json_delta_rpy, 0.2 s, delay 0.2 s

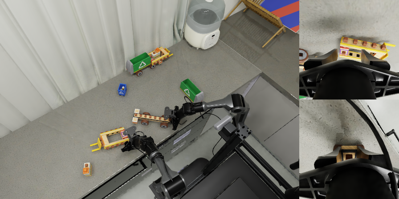R 277 21 57, 26 27 -92, -72 70 0, 31. L 289 327 100, 55 13 -82, 1 99 17, 52. Camera -135 486 1302, 43 -30 -85, -58 -81 0

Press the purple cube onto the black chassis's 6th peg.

{"right": {"grip": 0.00}, "left": {"position": {"x": 2.5, "y": -6.0, "z": -4.7}, "rotation": {"roll": 0.6, "pitch": 0.6, "yaw": -2.0}}}
